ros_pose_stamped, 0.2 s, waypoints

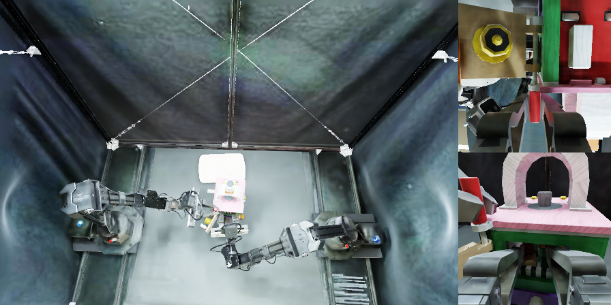R 83 5 111, 99 13 -10, 13 -99 -2, 26. L 59 46 170, -7 -98 -17, 100 -8 0, 9. Camera -212 12 1254, 44 -1 -90, 2 -100 2
right_pose: {position: {x: 0.0832, y: 0.0054, z: 0.1110}, orientation: {x: -0.741, y: -0.040, z: -0.668, w: 0.052}}
right_gripper: {position: 0.0257}
left_pose: {position: {x: 0.0593, y: 0.0465, z: 0.1703}, orientation: {x: 0.562, y: 0.521, z: -0.471, w: 0.437}}
left_gripper: {position: 0.0088}

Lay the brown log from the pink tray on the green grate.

right_pose: {position: {x: 0.0833, y: 0.0046, z: 0.1104}, orientation: {x: -0.742, y: -0.041, z: -0.667, w: 0.048}}
right_gripper: {position: 0.0318}
left_pose: {position: {x: 0.0592, y: 0.0465, z: 0.1703}, orientation: {x: 0.563, y: 0.520, z: -0.471, w: 0.437}}
left_gripper: {position: 0.0000}
